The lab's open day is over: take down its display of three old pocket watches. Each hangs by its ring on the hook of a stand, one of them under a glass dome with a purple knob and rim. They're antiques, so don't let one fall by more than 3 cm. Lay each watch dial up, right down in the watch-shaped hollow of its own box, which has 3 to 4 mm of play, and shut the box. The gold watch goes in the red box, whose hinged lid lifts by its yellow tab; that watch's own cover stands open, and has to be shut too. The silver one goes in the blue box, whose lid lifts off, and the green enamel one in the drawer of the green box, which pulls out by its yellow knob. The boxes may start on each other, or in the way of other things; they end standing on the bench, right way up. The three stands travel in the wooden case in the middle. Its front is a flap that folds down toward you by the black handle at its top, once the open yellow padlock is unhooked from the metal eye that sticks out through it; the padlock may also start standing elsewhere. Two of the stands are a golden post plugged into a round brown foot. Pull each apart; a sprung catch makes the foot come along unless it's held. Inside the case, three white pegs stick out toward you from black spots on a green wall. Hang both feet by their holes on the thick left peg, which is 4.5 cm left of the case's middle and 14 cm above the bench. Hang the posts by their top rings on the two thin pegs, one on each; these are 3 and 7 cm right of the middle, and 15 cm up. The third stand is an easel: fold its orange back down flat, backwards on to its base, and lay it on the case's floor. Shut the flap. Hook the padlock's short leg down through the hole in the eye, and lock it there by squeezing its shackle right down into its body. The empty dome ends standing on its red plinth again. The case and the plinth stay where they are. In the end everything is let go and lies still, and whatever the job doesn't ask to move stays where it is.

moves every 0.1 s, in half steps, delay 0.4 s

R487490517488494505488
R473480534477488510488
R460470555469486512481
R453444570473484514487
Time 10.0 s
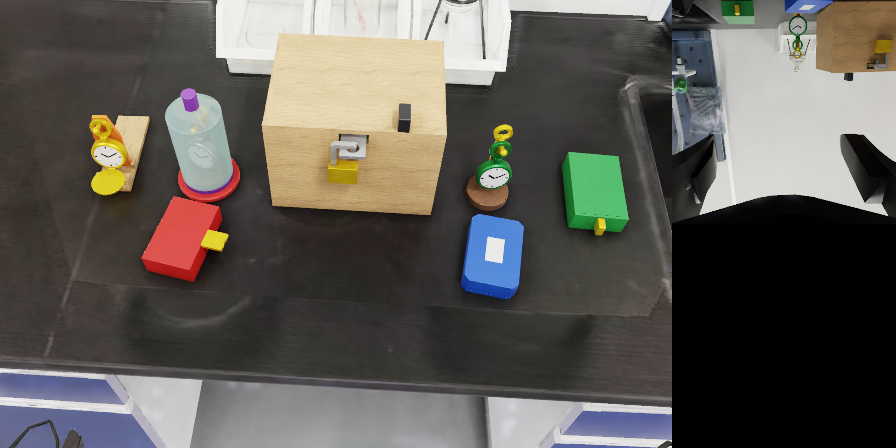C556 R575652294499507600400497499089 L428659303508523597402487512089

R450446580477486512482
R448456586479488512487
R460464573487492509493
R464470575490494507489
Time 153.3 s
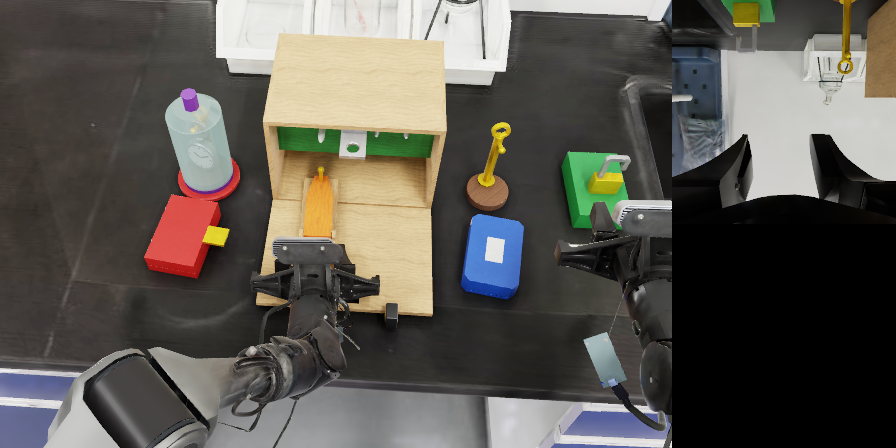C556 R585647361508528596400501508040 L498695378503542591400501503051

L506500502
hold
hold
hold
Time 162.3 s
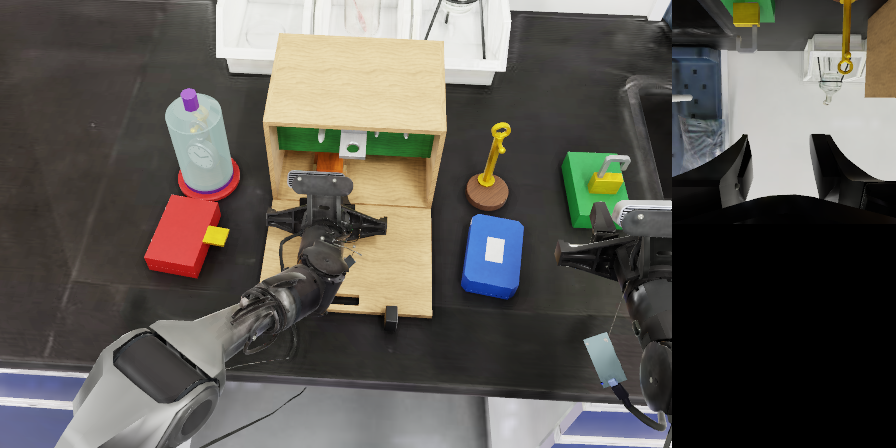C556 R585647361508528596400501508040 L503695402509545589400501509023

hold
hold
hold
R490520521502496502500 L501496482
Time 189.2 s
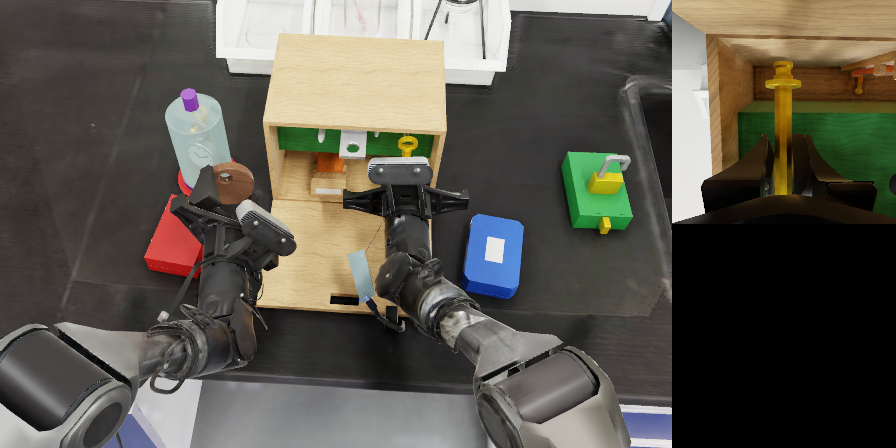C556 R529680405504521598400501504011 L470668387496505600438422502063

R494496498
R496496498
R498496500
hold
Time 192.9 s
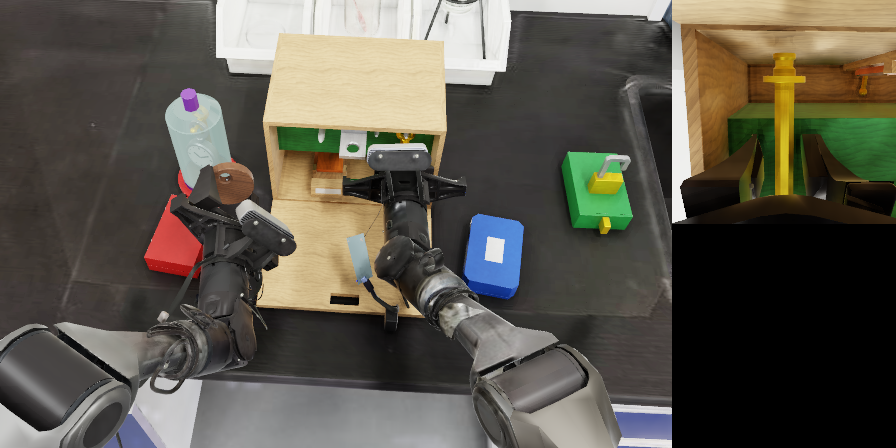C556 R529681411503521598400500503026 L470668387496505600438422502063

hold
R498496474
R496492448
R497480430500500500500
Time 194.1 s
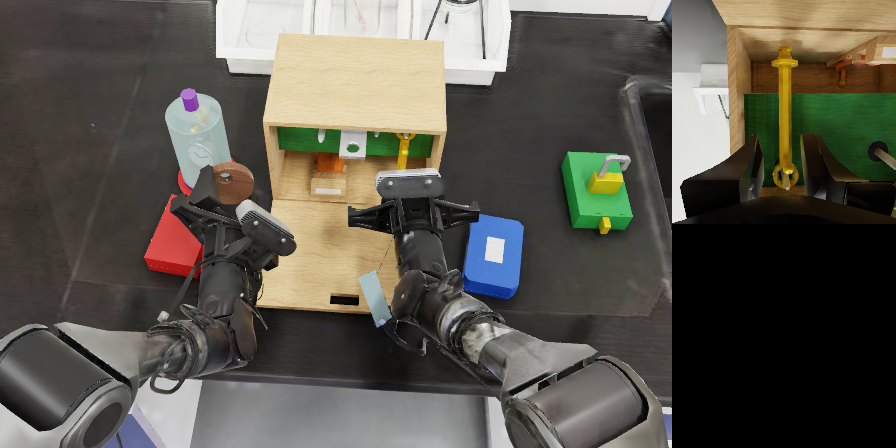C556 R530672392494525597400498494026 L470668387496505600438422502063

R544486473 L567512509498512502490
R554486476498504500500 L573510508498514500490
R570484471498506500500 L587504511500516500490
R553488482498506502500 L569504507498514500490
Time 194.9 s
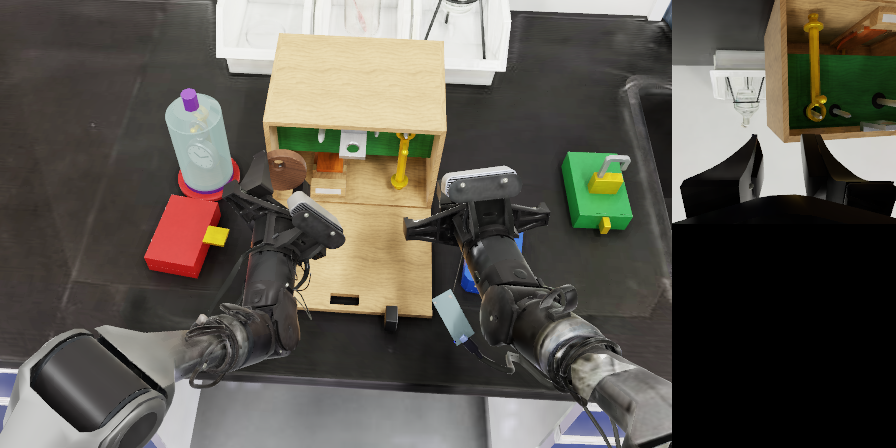C556 R545659379488530595401497488026 L491665390507501600436423505063

R585486477502512500500 L528514528498506502490
R582490476502514500500 L514514531
R580492472502514500500 L510506523
R578494470500514500500 L505502514
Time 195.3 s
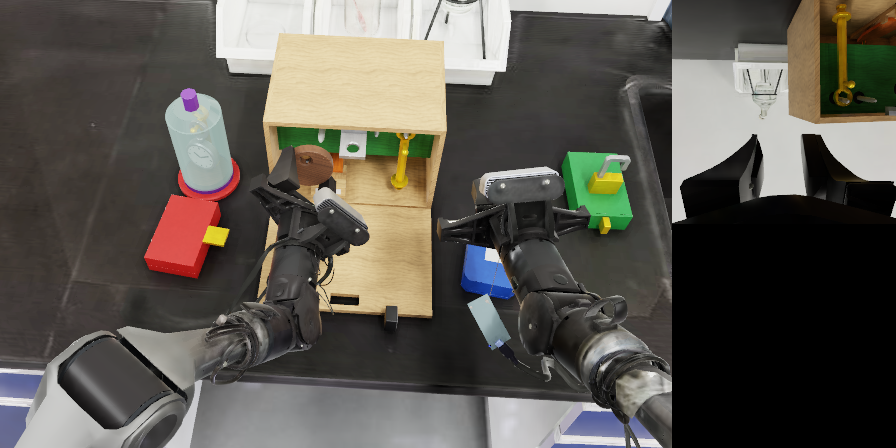C556 R556654375492529595400498492026 L498666393511500599436423507063

R574498472500514502500 L503498508
R553506482500510502500 L504494506
R543510485498510502500 L504494506
R537514487498508502500 L504494504
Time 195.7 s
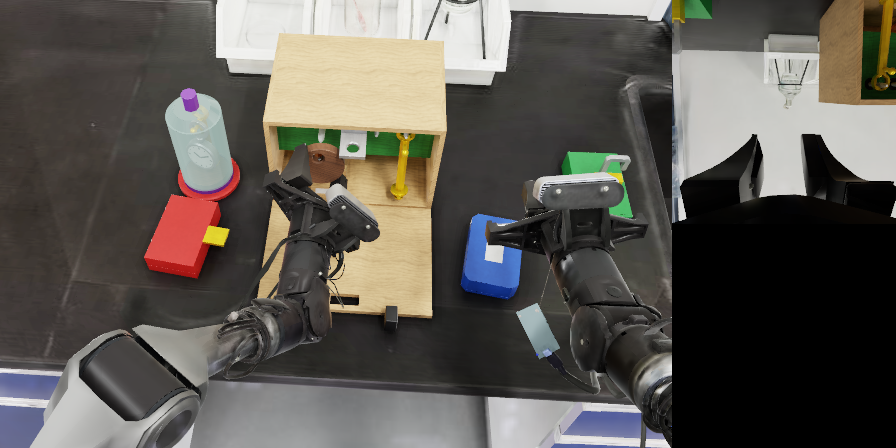C556 R569649369498527596400500498026 L500669396512501599437423509063

R537514487498510502500 L502496504
R533516491498508504500 L502496502
R528518494498508504500 L502496502
R524518496498506504500 L502496500
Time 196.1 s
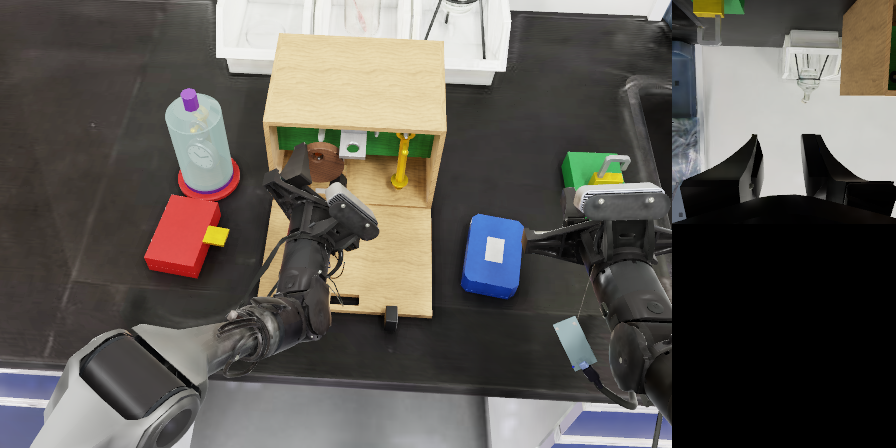C556 R576646365502527596400502501026 L500669397512501599437423509063

R522520498498506504500 L502496500
R520520500498506504500
R520520500498506504500
R518520501498506504500
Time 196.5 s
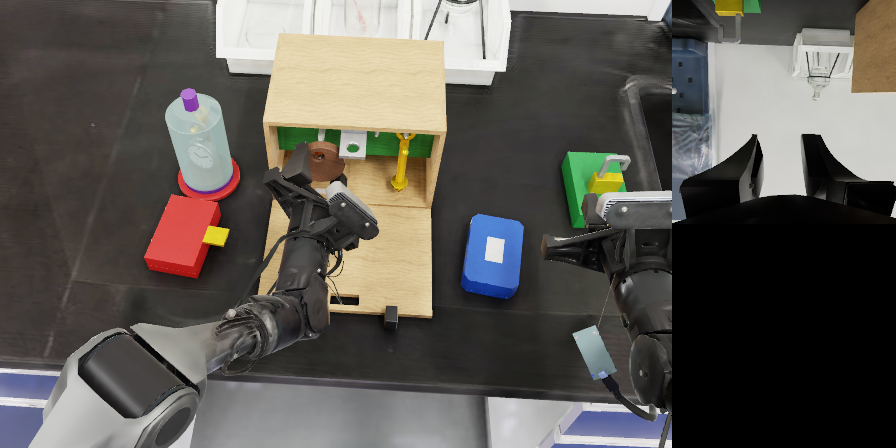C556 R581645362505526596400503504026 L500669397513502599437423510063

R514522505498506504500
R511522509496504506500
R507524510496504506500
R507522512498504506500
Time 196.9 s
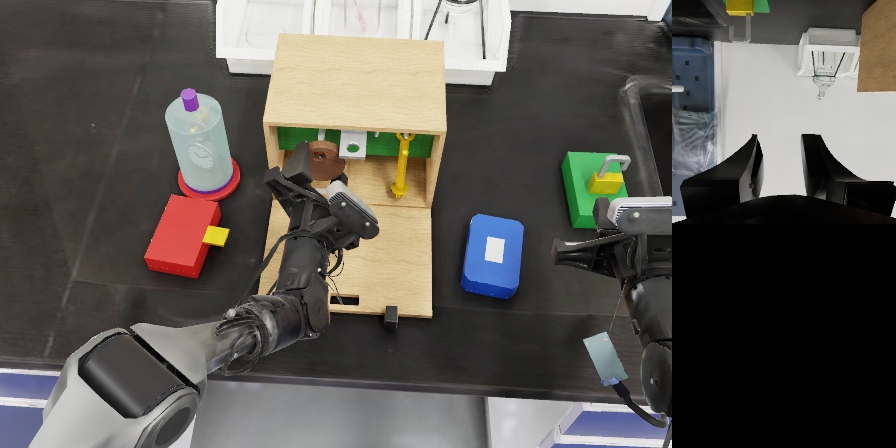C556 R583644360506526596400504505026 L501669397513502599437423510063

R505522512498504506500
R505522512498504506500
R505520512498504504500
R505516510
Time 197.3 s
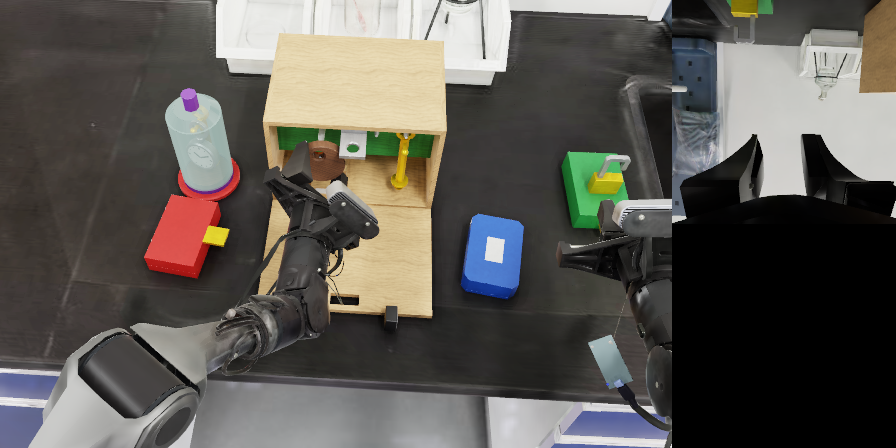C556 R584644360506526596400504506026 L501669397513502599437423510063

R502508506
R498500504
R498496502
R498496502
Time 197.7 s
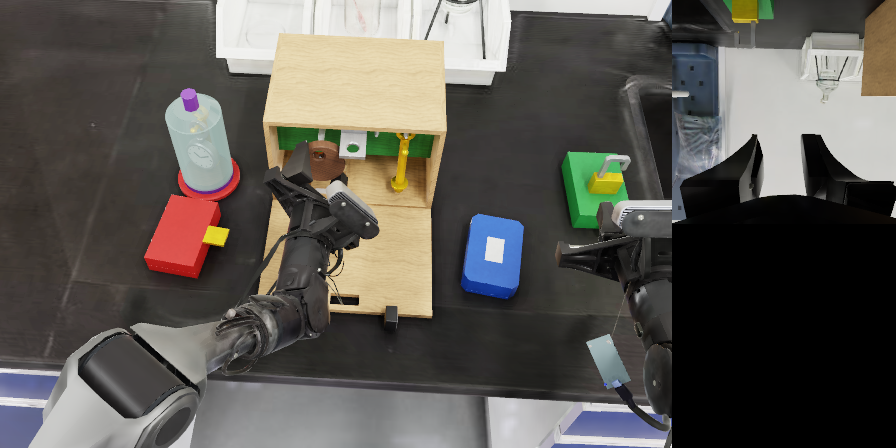C556 R585647360508528596400502507026 L501669397513502599437423510063

R498498502
R496498502
hold
hold
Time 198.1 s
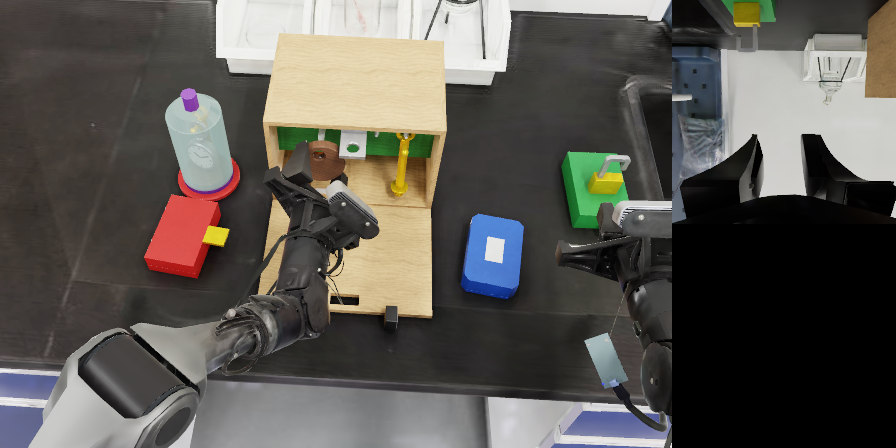C556 R585647361508527596400501508026 L501669397513502599437423510063

hold
hold
hold
hold
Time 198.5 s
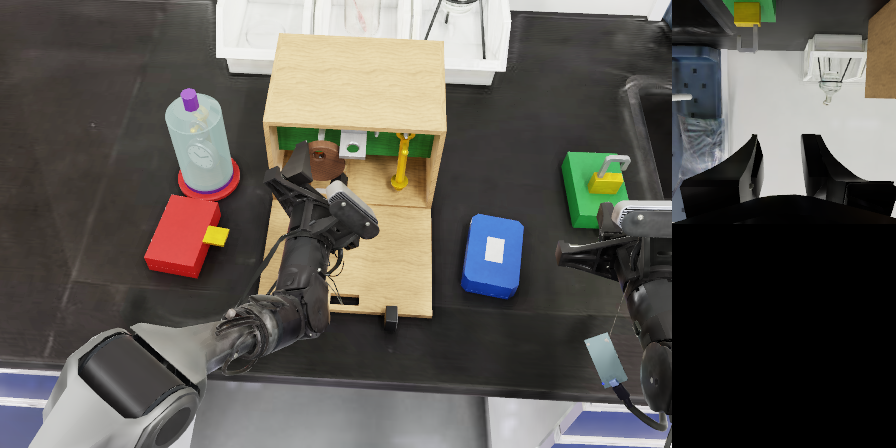C556 R585647361508527596400502508026 L501669397513502599437423510063

hold
hold
hold
hold
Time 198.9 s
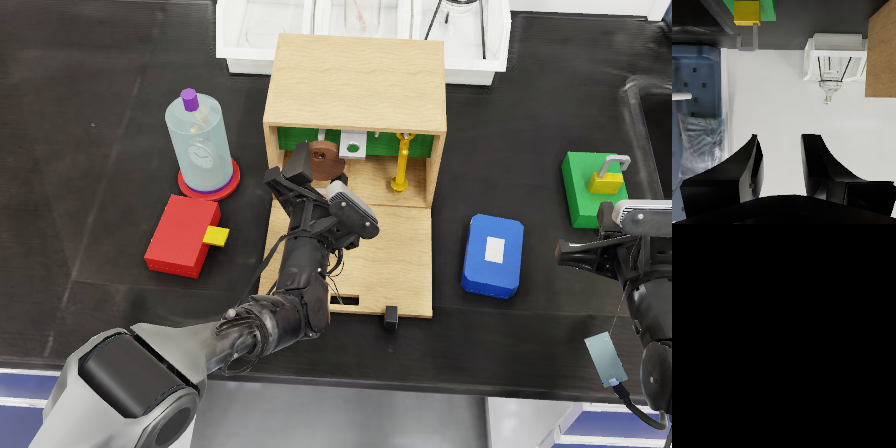C556 R585647361508527596400502508026 L501669397513502599437423510063

hold
hold
hold
hold
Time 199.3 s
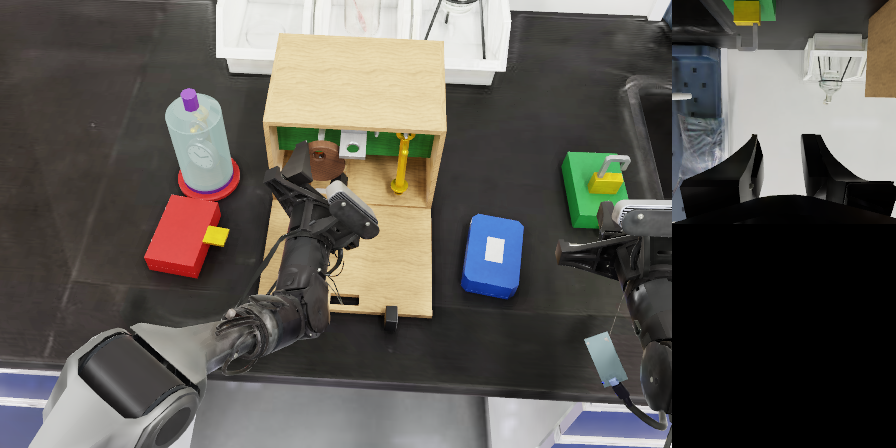C556 R585647361508527596400502508026 L501669397513502599437423510063

hold
hold
hold
hold
hold
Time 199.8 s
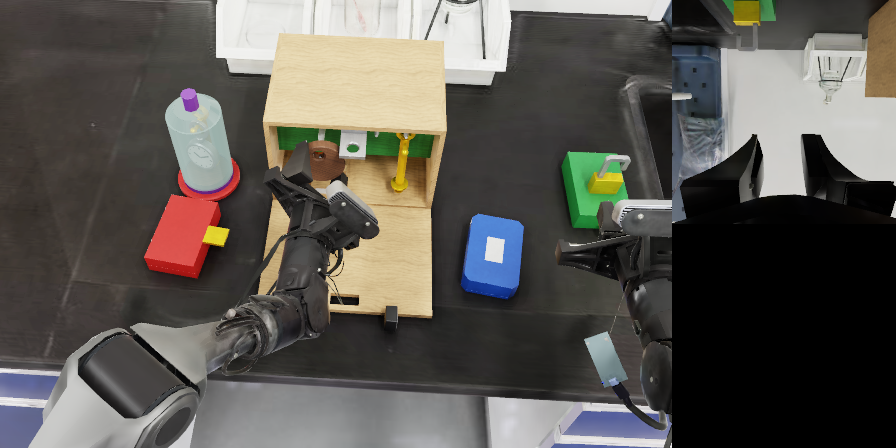C556 R585647361508527596400502508026 L501669397513502599437423510063

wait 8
L500502506
L501504512498498498490
L501508516
L499518518
L497520512
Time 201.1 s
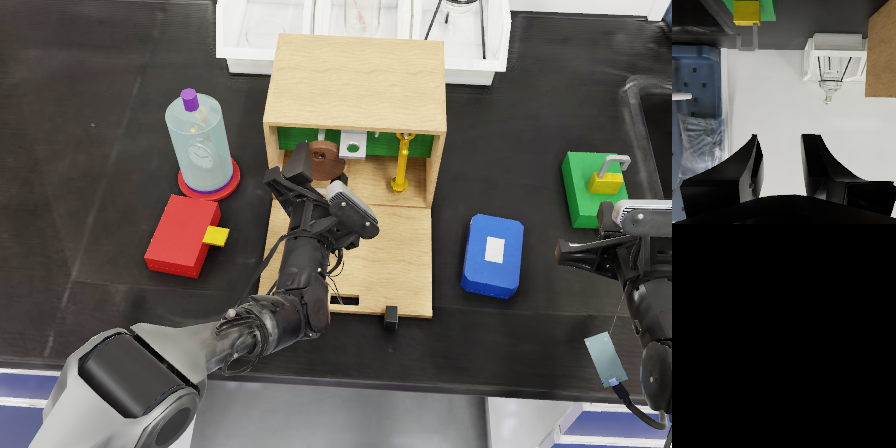C556 R585647361508527596400502508026 L501668397513501599437423510063

L496518506
L496518504
L498516502
L498516502
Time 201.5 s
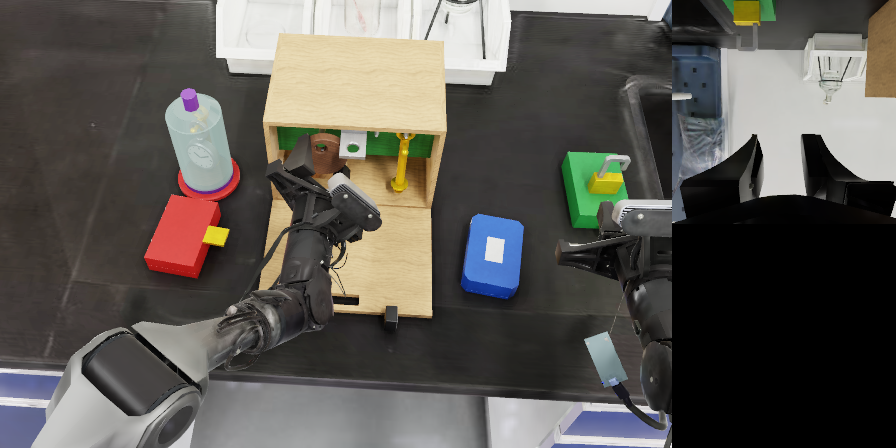C556 R585647361508527596400502508026 L501667400513501599436424509063

L498516502
L498514502
L498508502
L498504504
L499500508
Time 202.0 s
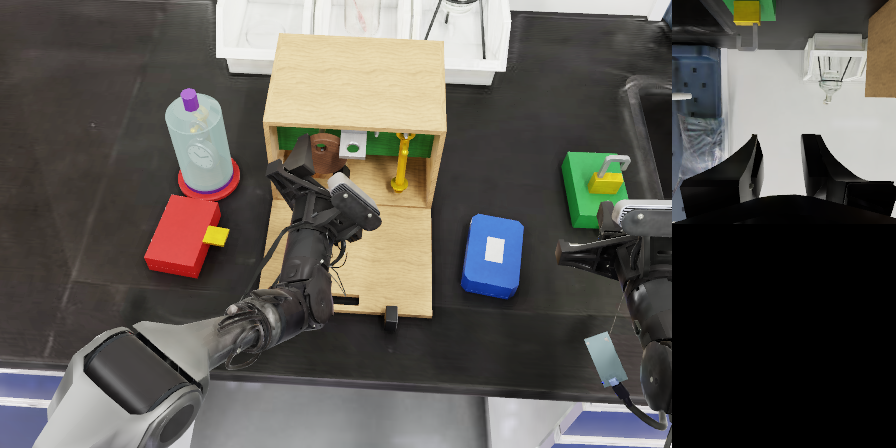C556 R585647361508527596400502508026 L501668400513501599436423509063

L501498512
L501500514
L501500514
L501500514
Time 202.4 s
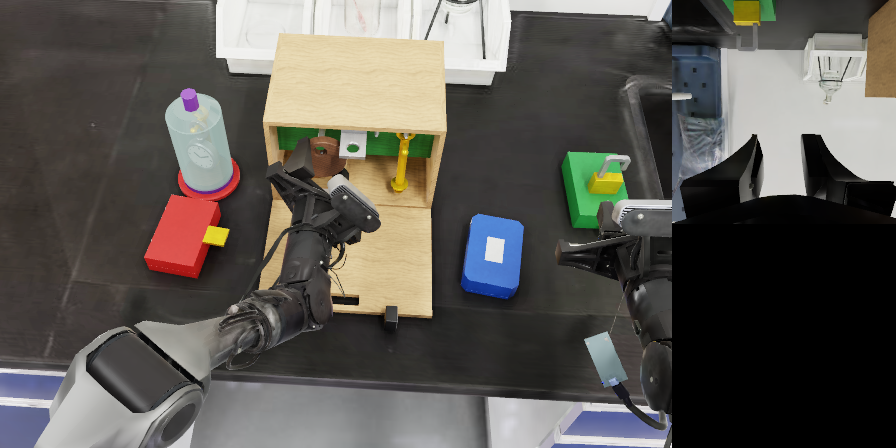C556 R585647361508527596400502508026 L501670400513502599437423510063

L501500508
L500498504
hold
hold
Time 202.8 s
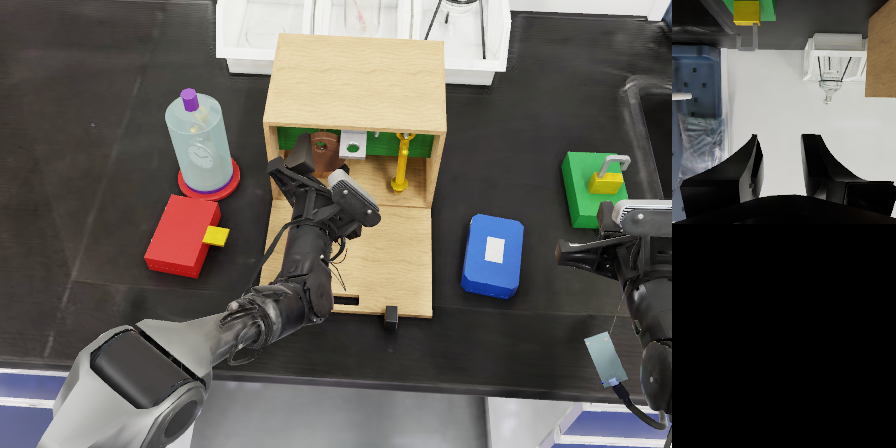C556 R585647361508527596400502508026 L501670402513502599436423510063

hold
L501498508500498498490
L501500518
L500500524500496500490
L500504526
L500504524500496502490
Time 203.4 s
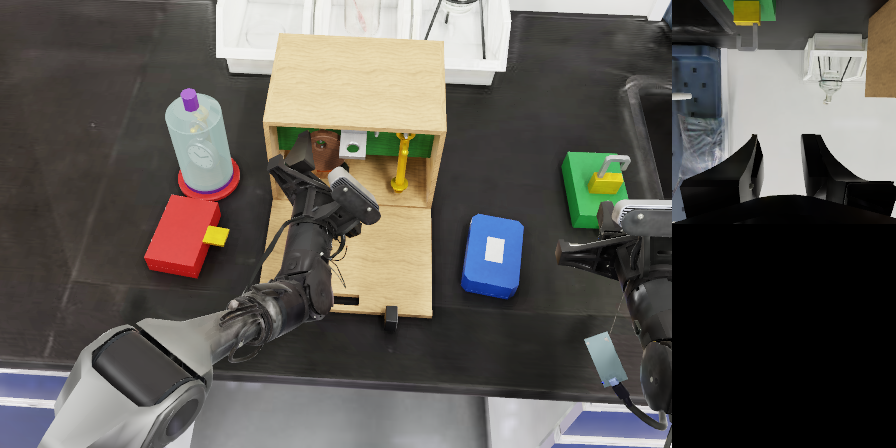C556 R585647361508527596400502508026 L501670403513502599436423510063

L500502522
L501500518500496500490
L501498518
L501498518
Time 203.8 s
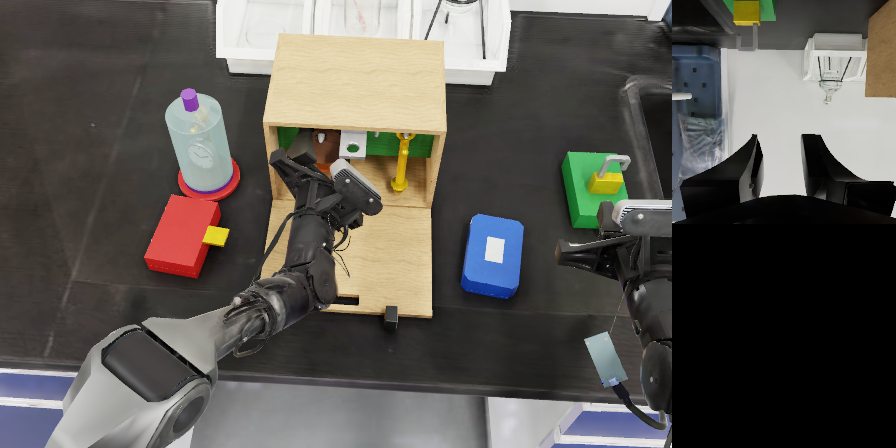C556 R585647361508527596400502508026 L501671408510502599436424508063

L501500518498498500490
L503498512
L502498506
hold
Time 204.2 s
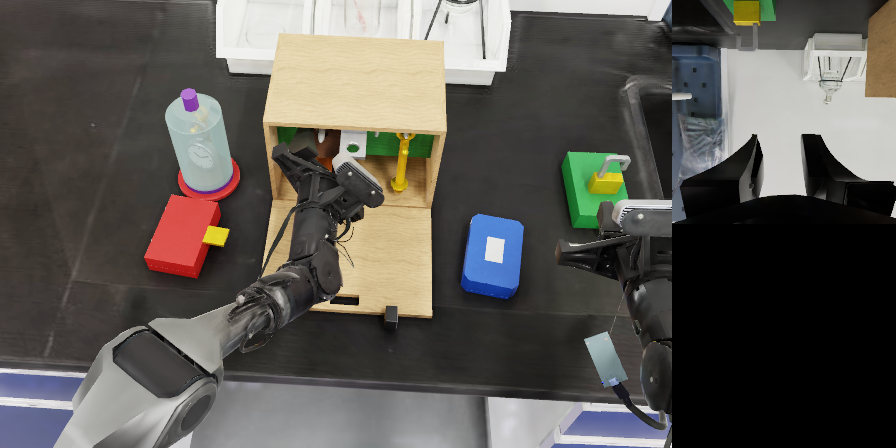C556 R585647361508527596400502508026 L501671410508502600436424507063

hold
hold
hold
R483520513490496507510 L502498500500502500514
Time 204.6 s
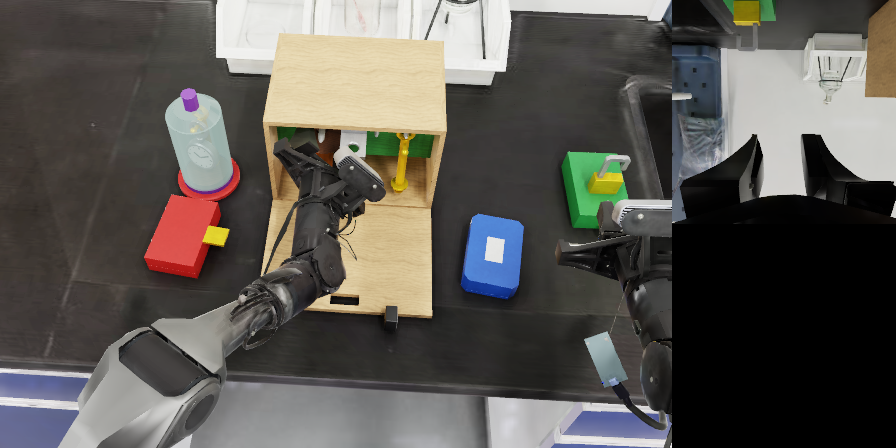C556 R585647361508527596400502508026 L501672412507502600436423506063

R464540527479492512510 L502498500500502500513
R456548529475492514505 L502498500500502500511
R469538516479494510500
R486522503488498505500 L504498498
R477532508482496505510 L504498498
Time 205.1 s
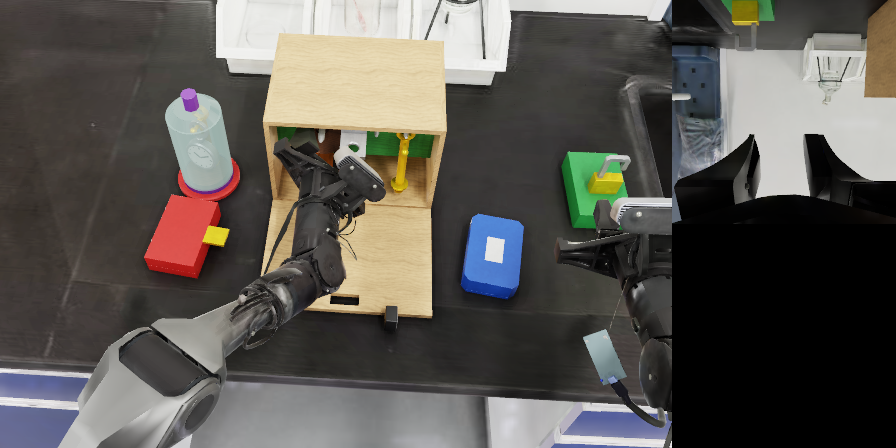C556 R583648363506530595400499507035 L501672412507502600436423506074

R463548517473496508510
R459556519469496510506
R455566515465496509512
R455570514461500511511
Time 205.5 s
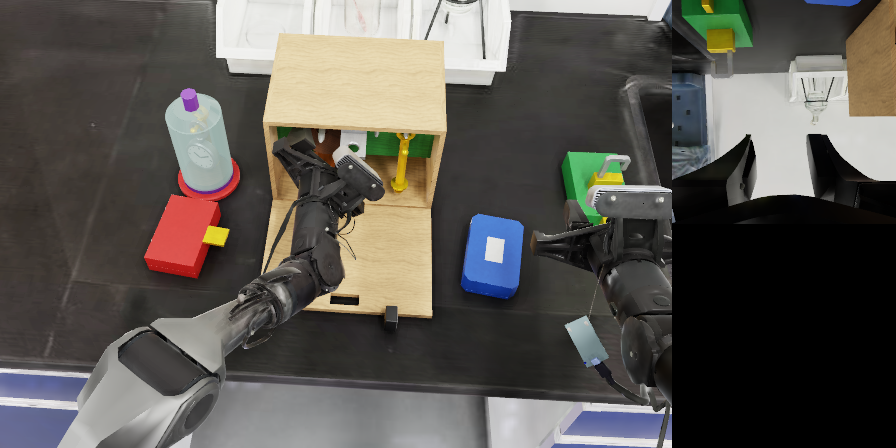C556 R579653366502538593400495504039 L501672412507502600435424507074

R465560509466500507506
R464564503462504505512
R464570501458508501512
R476554498466508501506
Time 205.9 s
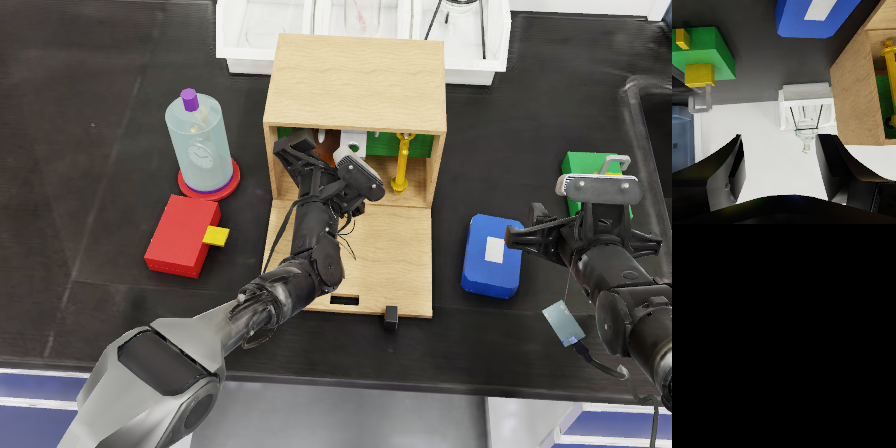C556 R572662370498551586400491503052 L501672412508502600436424507074

R479558492463512495512
R479564490459514493512
R483568485455524489518 L500502474
R488570477455526483512 L500504446
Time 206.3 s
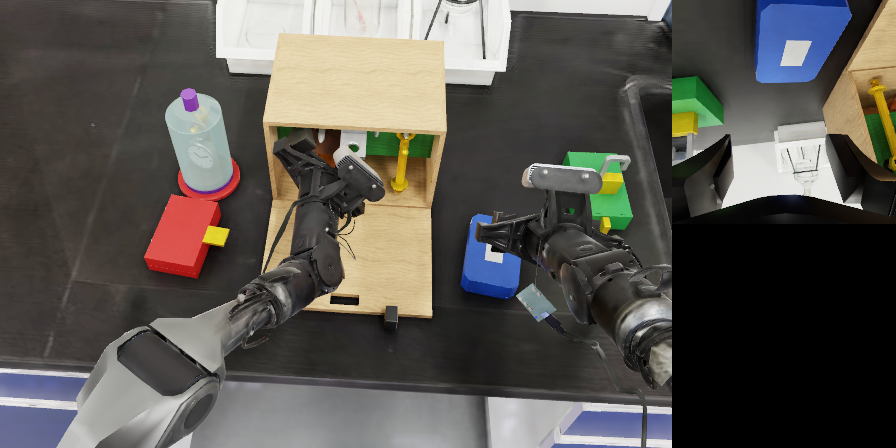C556 R565672372497566575401488507066 L501672412508502600436424507074

R500544476467520485507 L486502429500500496500
R512516477481514487500 L482498419499500492500
R523496480489508491500 L459486437499498484500
R525488482493506490500 L437476459496494478500
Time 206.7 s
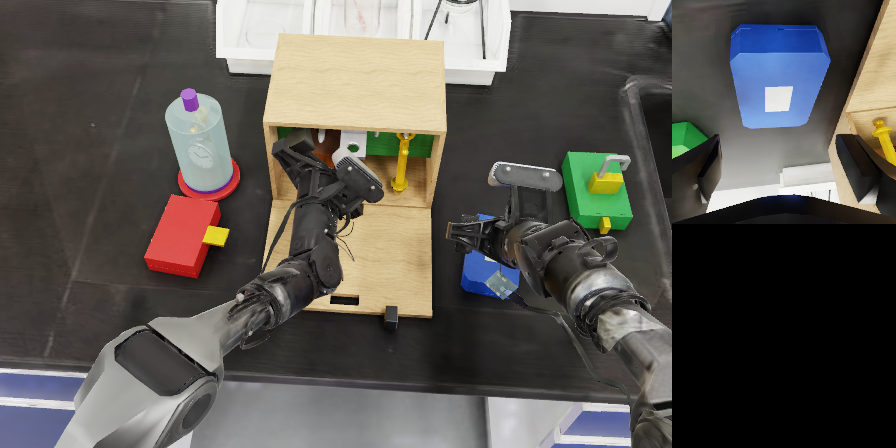C556 R558685373504581558402492518088 L500672409507503600436423507074

R525488480493504490500 L422472472496494472500
R525492480493504490500 L435484487496494480500
R521492482493504492500 L433484491496496478500
R515490487496502494500 L433482491494498476500
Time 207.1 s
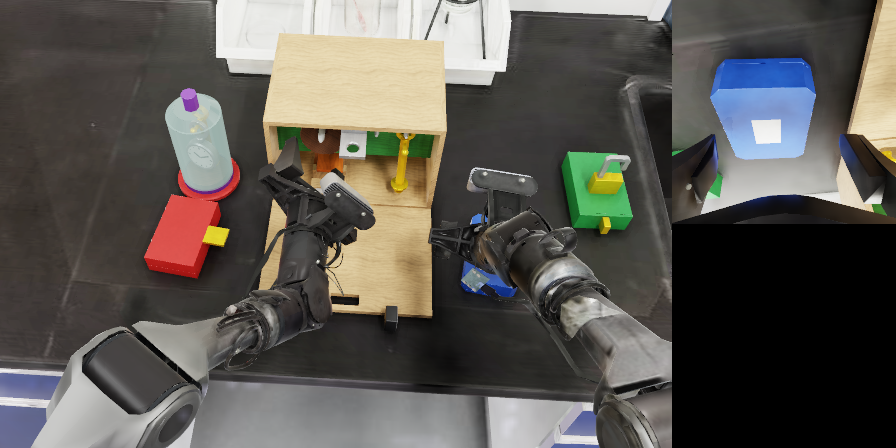C556 R556688373507584554402495522088 L496669398509505600432428510074

R509490491 L429476489494502472500
R506494496 L423472490492502471500
R504498498 L421476488492502471500
L423480486490504471500
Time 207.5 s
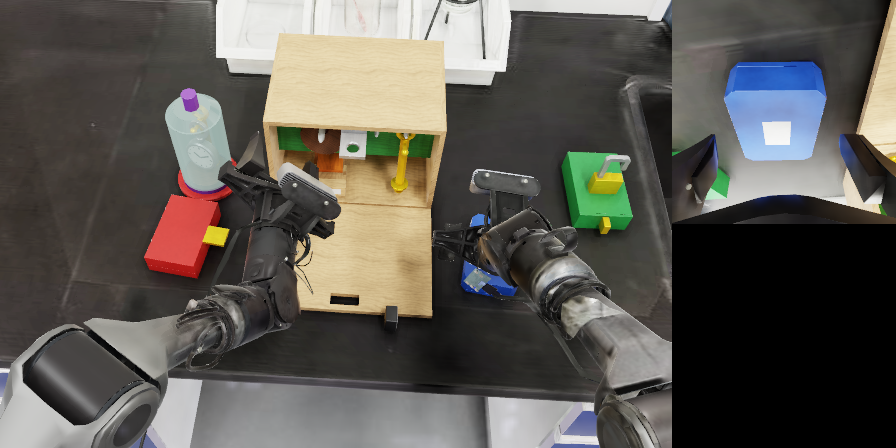C556 R558688371511585551403499523088 L486661395507505600422438509074

R502504498 L424486482488502471500
R502504498 L424492478486502473500
L424496476484502473500
L447510486486500481500
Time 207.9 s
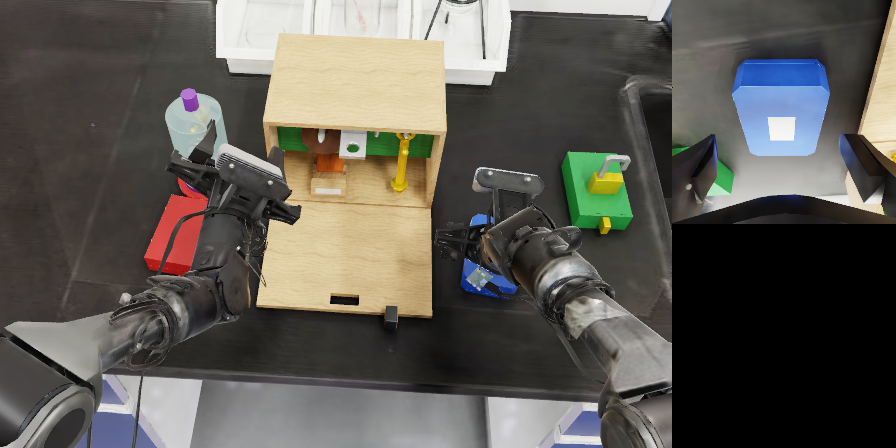C556 R559687371512585551403499523088 L475653393509506599414451511074

L446516482486498481500
L438520475484496479500
L429520465482496475500
L421522462480494473500
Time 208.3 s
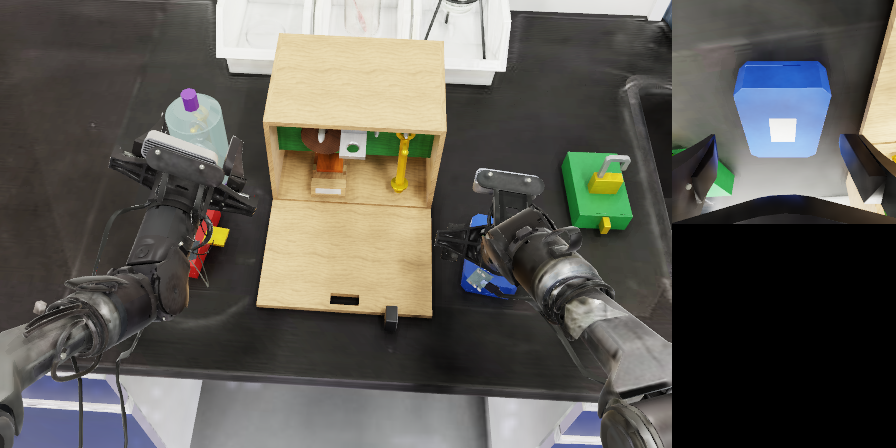C556 R559687370512585551403500523088 L462644388513509599407467515074

L421528460478492474500
L429536463478492478500
L446542476481492483500
L453550488481492485500
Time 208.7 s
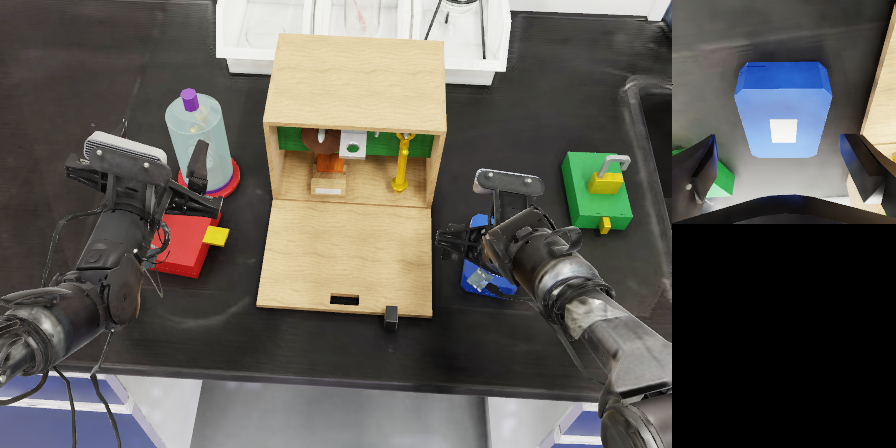C556 R559687370512586550403500523088 L454641383514512598404477516074

L456554495481490487500
L458558499481490489500
L462556503483490489500
L468554504483492491500
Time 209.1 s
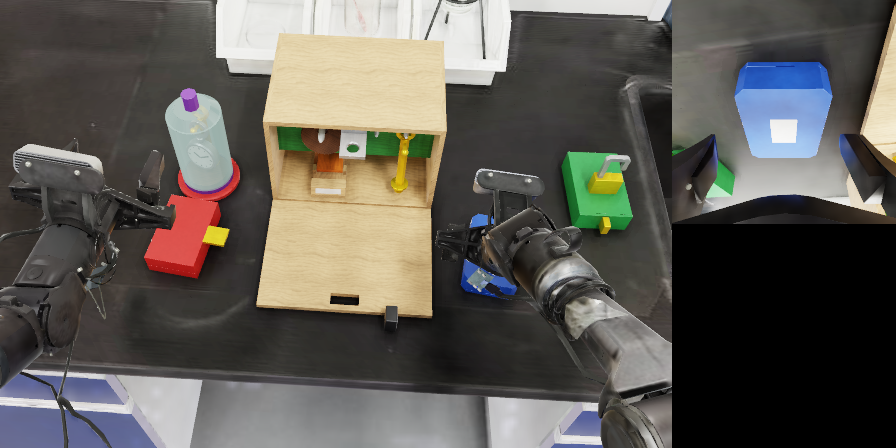C556 R559687370512586550403500523088 L443639375513518598402490515074

L472552506485492491500
L474550506485492493500
L477550508485492491500
L477550508485492491500
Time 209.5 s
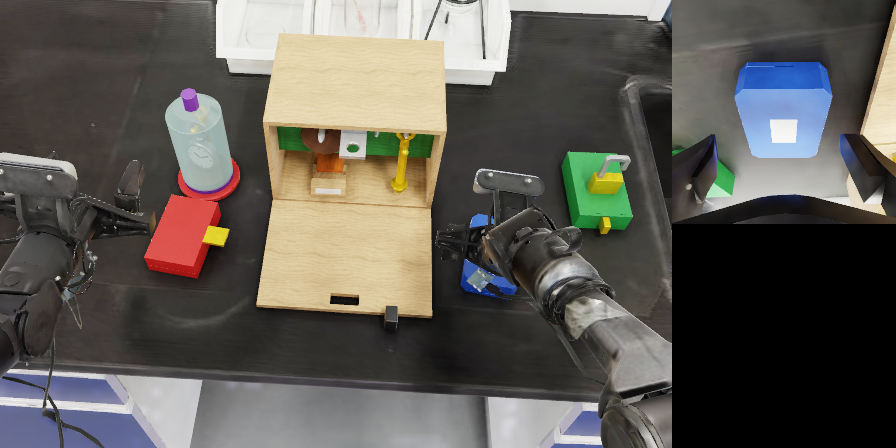C556 R559687370512586550403500523088 L438641372510522597401494512074

L477552508485492491500
L483550509488494495500
L487548511490494495500
L491546513492496495500
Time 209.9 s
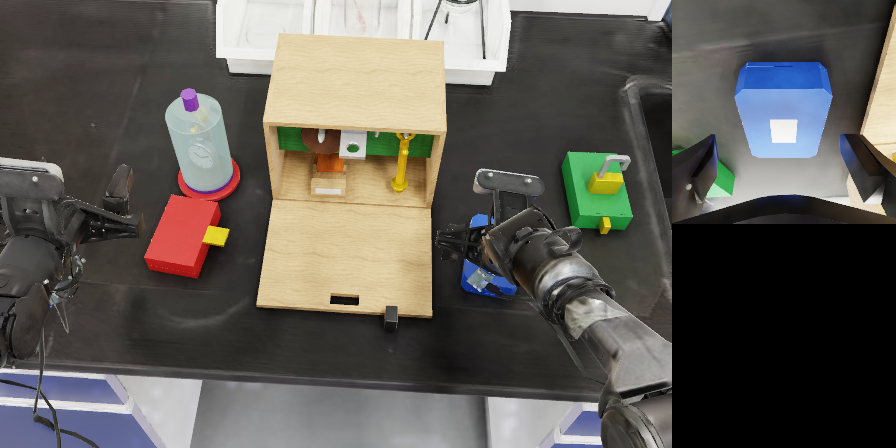C556 R559687370512586550403500523088 L435641371509525596401497510074

L491544515492496495500
L491544515492494495500
L493542515492494495500
L493538513494496494500
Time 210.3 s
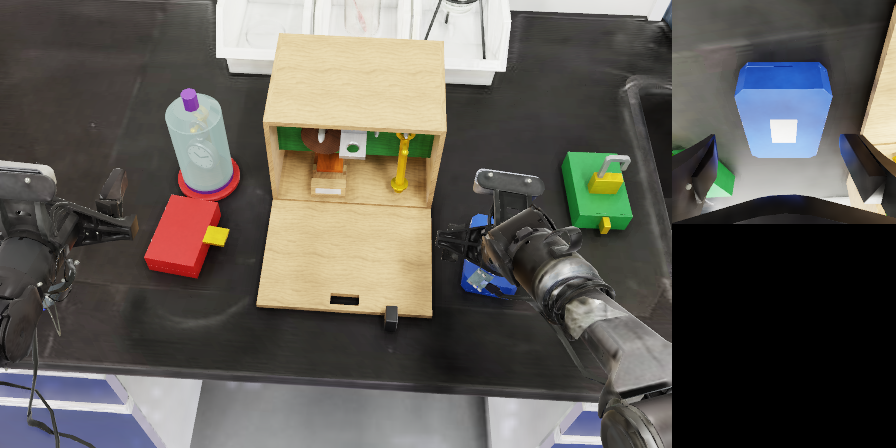C556 R559687370512586550403500523088 L434642371509526596401497510074

L495528510496496496500
L498514506
L498504502
hold
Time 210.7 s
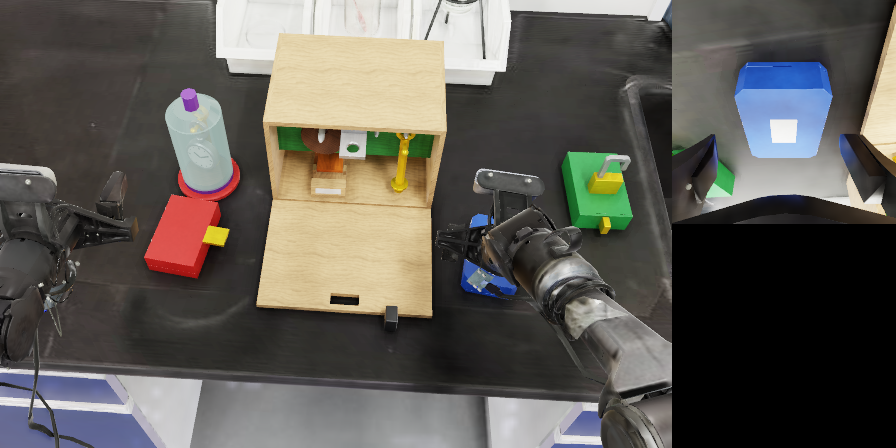C556 R559687370512586550403500523088 L433646371508529595400499509074

hold
hold
R503516512
R506532524
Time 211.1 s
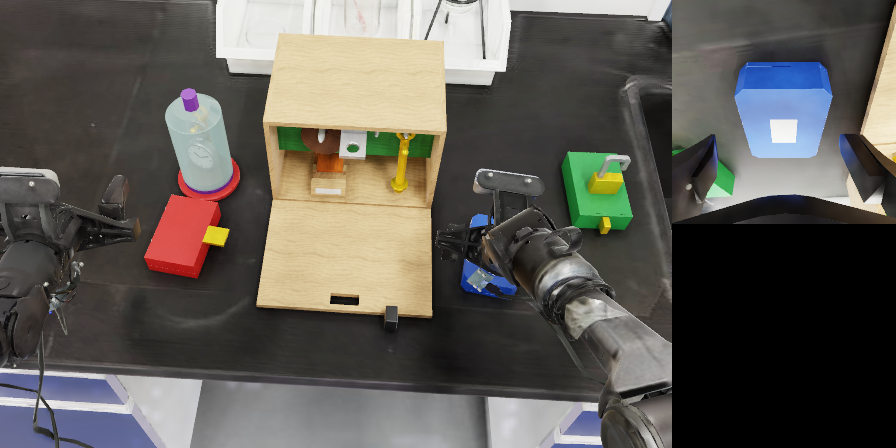C556 R559687370512586550403500523088 L432648372507530595400500507074

R507546534
R507554538
R505544534
R504532528
R502516520
R499504514
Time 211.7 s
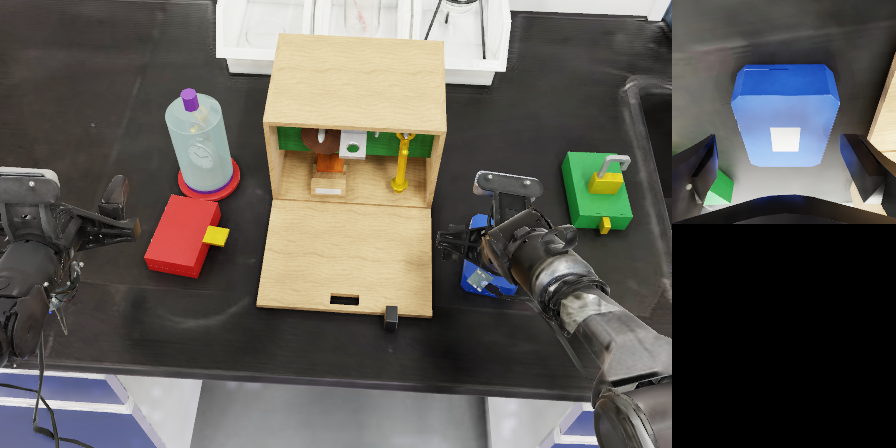C556 R560692373512586550403500523088 L432648372507530595400500507074

R497500510
R497498510
R499498508504500502492
R497498508504500502492
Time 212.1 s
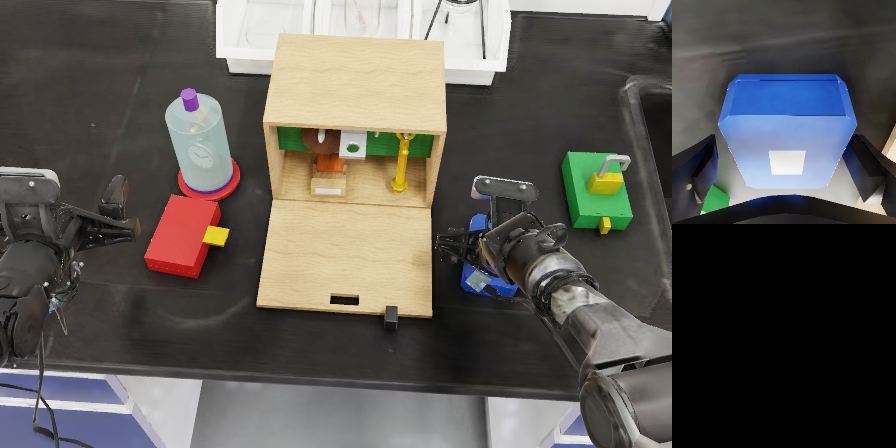C556 R561698376512586550403500523088 L432648372507530595400500507074

R498498506502500500485
R500500502500500500485
R500502500500500500485
R500502498500500500485
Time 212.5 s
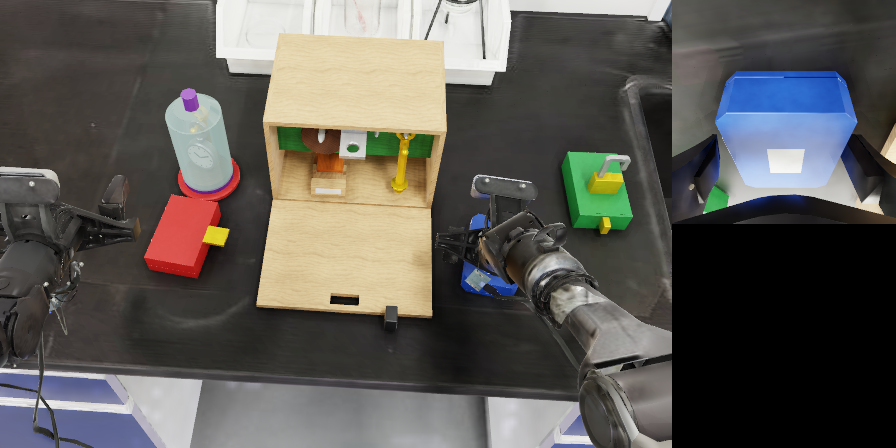C556 R561697377512585551403500523082 L432648372507530595400500507074

R500500498500500500492
R500500498500500500492
R500486498500500500492
R500470498
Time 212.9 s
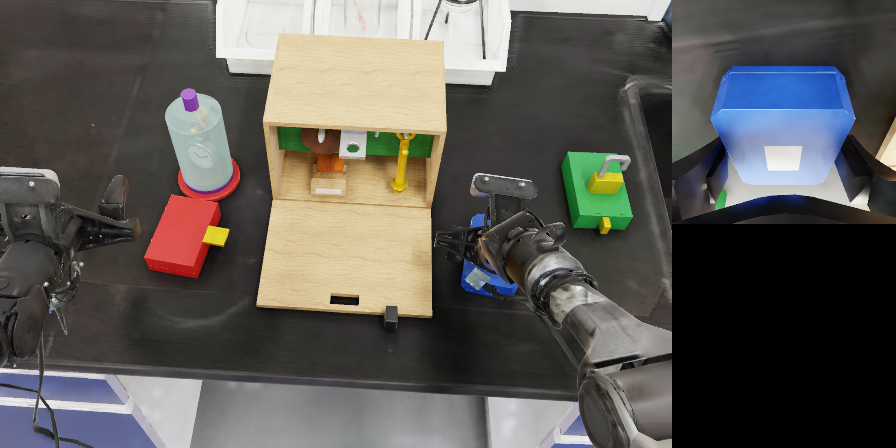C556 R561697377512585551403500523073 L432648372507530595400500507074

R511450491
R521430484
R544440473500498502490
R563464459
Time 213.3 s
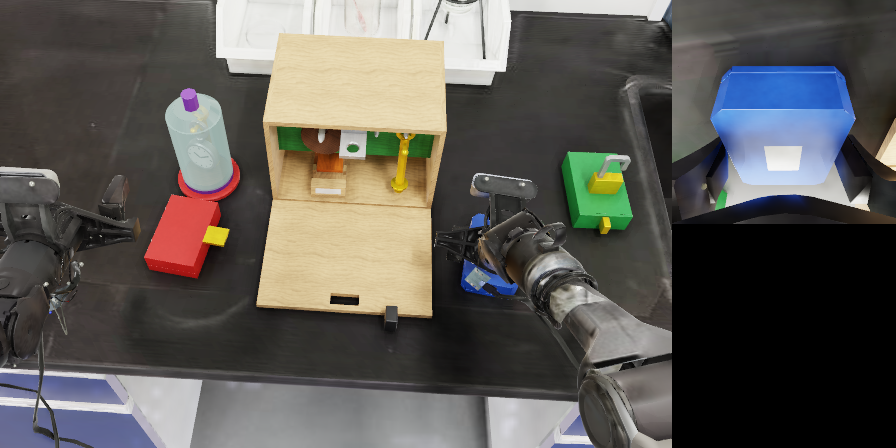C556 R561697377512585551403500523073 L432648372507530595400500507074

R570490450496496502490
R575500464
R577498482
R576496492504498502490
